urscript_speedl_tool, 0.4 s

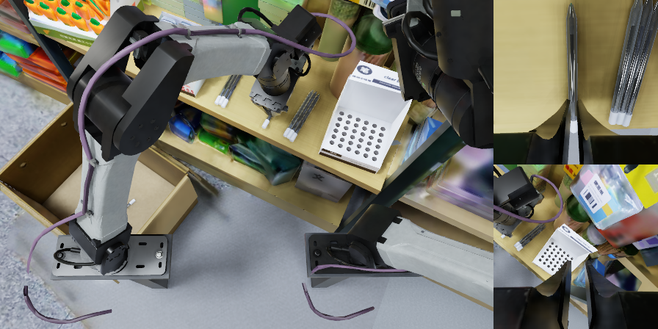R 196 342 295, -1 43 90, 92 -36 18, 15. L 64 688 421, 19 94 30, 88 -3 -47, 7. Camera 1154, 1 92 39, 100 -1 0

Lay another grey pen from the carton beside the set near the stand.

speedl(in_tool([0.000, 0.000, 0.000, 0.00, 0.00, 0.00]), a=5) # right
rq_move(212) # right
speedl(in_tool([-0.020, 0.010, 0.017, -0.01, -0.05, 0.04]), a=5) # left
rq_move(255) # left
